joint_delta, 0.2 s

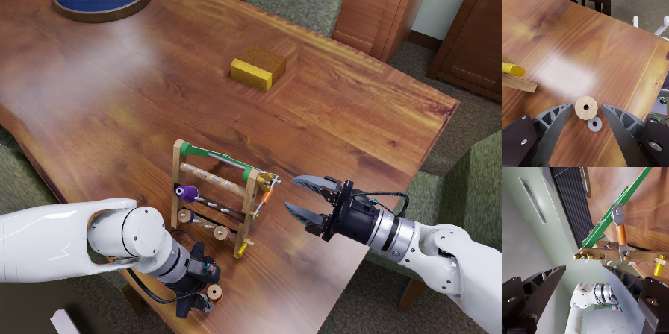R joints -21 -39 -13 -86 163 43 24, 449 35 224, 16 99 1, -28 6 -96, 57. L joints 19 -9 13 -126 -33 34 -34, 275 152 30, 6 -42 -91, -99 -14 0, 43. Camera 84 6 804, 56 18 -81, 30 -95 0

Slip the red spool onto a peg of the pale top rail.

R500500500500500500500501 L500500500500499500500496
